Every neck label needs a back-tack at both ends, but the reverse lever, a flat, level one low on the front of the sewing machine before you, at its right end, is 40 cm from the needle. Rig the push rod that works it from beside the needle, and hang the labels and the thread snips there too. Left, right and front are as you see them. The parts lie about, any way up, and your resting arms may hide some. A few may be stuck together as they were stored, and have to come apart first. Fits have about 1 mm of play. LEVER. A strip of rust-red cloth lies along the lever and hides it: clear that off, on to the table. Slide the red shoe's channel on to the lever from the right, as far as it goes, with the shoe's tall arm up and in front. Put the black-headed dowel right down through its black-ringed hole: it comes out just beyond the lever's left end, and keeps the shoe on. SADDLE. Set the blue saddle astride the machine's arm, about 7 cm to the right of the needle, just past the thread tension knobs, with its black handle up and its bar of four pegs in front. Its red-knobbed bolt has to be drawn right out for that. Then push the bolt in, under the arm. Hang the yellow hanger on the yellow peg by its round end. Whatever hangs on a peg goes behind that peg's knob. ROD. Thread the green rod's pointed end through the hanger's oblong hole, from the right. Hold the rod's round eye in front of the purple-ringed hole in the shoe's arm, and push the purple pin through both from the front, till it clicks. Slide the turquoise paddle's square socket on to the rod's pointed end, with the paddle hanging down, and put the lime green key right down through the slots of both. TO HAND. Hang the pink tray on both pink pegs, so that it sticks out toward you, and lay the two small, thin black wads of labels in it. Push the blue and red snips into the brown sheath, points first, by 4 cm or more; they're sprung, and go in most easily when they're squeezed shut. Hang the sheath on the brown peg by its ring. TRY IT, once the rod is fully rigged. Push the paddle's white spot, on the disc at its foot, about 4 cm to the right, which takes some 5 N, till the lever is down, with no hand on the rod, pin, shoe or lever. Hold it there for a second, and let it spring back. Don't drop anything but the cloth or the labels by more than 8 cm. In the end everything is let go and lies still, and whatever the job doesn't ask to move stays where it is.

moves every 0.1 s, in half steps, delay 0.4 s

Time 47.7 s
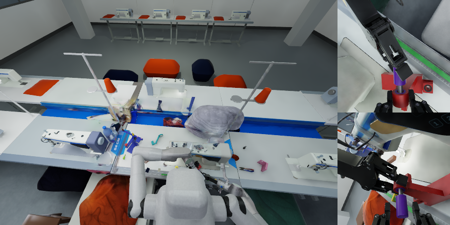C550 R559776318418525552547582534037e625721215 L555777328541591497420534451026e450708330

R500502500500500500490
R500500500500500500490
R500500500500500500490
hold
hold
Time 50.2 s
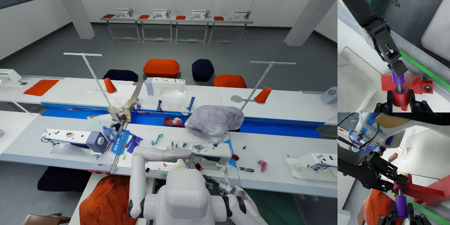C550 R561776314418524551546582535019e624718213 L557777324543590494419535453026e451708330

R509506491 L487506530504492504490
R509508491 L487506530504492504490
R509508491 L487506530504494504490
R507508491 L487506530504494504490
R507508493 L487506530504492504490
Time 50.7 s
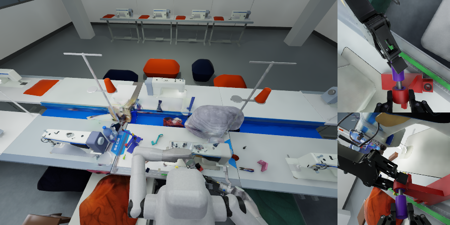C550 R562776313418524551546582535019e624717212 L557777324542590493419535453026e451708330

R505508493 L487506532504492504490
R505508493 L487506530504492504490
R506508495 L487506530504494502490
R506506495 L487504530504494502490
R506506495 L487504530504494504490
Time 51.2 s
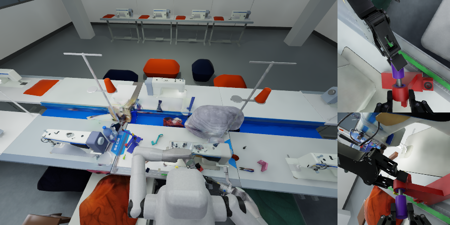C550 R563776312418524551546582535019e624716212 L557777324542590494419535453026e451708330

R506506495 L489504527504494504490
R504506496 L489504525502494504490
R504506496 L489504525502494502490
R504506496 L489504525504494502490
R504506496 L491504525504494502490
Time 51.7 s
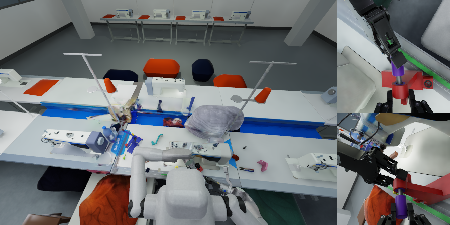C550 R563776312418524551546582535018e624716212 L557777324542590494419535453026e451708330

R504506496 L491504525504494504490
R504506496 L491504525502494504490
R504506496 L491504525502494502490
R504506496 L491504525504494502490
R504506498 L491504525504494502490
R504506498 L491504525504494502490
R504506496503500492490 L489504525504494502490
R504508496506500485490 L488504523502494502490
R501508494508502483490 L490504523502494504490
R501508494508502483490 L490502523502494504490
R503506494508502483490 L490502523504494502490
